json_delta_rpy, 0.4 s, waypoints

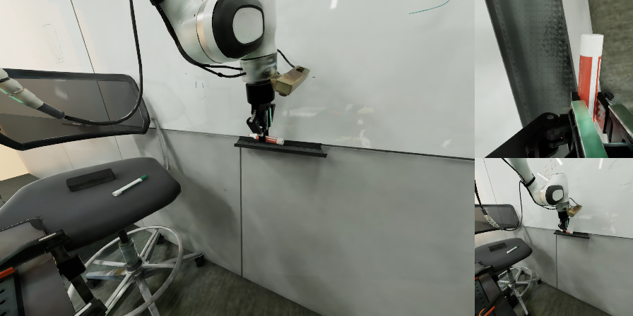R 680 -105 181, 30 4 -95, -95 0 -30, 18. Camera 249 -316 302, 75 55 -38, 59 -81 -2

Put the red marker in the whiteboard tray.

{"arm": {"position": {"x": 54.2, "y": -56.8, "z": 18.5}, "rotation": {"roll": -1.7, "pitch": -3.0, "yaw": 9.0}, "grip": 0.00}}
